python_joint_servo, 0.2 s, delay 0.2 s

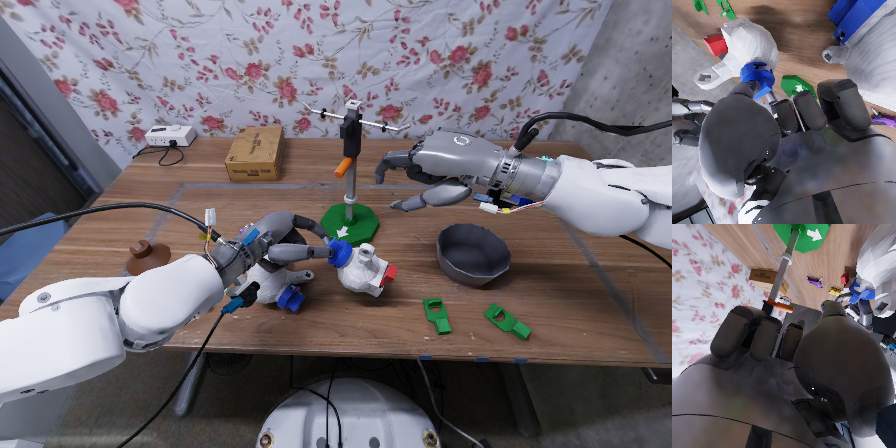R joints -38 -64 -34 -103 -35 36 -12, 491 -60 215, 23 61 -76, -63 -50 -59, 37, tips -42 -137 236, -41 -184 236, -13 -138 139, 5 -143 129, 24 -148 124. L joints 53 68 41 -134 -25 23 21, 438 40 130, 1 -85 -53, 90 25 -37, 10, tips -51 158 221, -51 176 222, -25 148 130, -6 152 122, 12 163 111. Camera 111 24 538, 69 1 -73, 0 -100 -1
right.servo_j([-0.658, -1.113, -0.596, -1.801, -0.618, 0.631, -0.217])
right.gripper.move(0.037)
right.move_thumb(-0.042, -0.137, 0.236)
right.move_index(-0.041, -0.184, 0.236)
right.move_middle(-0.013, -0.138, 0.139)
right.move_ring(0.005, -0.143, 0.129)
right.move_little(0.024, -0.148, 0.124)
left.servo_j([0.926, 1.185, 0.721, -2.345, -0.433, 0.409, 0.372])
left.gripper.move(0.010)
left.move_thumb(-0.051, 0.158, 0.221)
left.move_index(-0.051, 0.176, 0.222)
left.move_middle(-0.025, 0.148, 0.130)
left.move_ring(-0.006, 0.152, 0.122)
left.move_little(0.012, 0.163, 0.111)

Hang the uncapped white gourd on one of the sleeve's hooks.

right.servo_j([-0.713, -0.953, -0.739, -1.622, -0.334, 0.791, -0.226])
right.gripper.move(0.040)
left.servo_j([0.620, 1.146, 0.787, -1.868, -0.117, -0.230, -0.189])
left.gripper.move(0.000)
